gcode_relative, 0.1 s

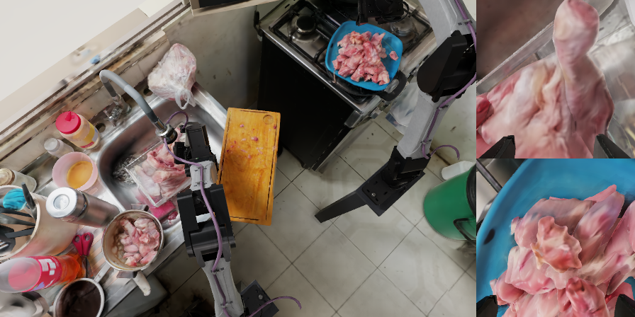R 389 -527 331, 22 -13 -97, -57 -82 -2, 60. L 507 134 117, 68 14 -72, -38 -78 -51, 39. Camera 114 193 1064, 25 -19 -95, -63 -77 -1

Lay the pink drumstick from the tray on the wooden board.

T1 G91 G1 X0.0 Y0.0 Z0.0 A0.0 B0.0 C0.0 S60.5
T2 G91 G1 X0.0 Y0.0 Z0.0 A-0.2 B0.0 C-0.1 S38.6
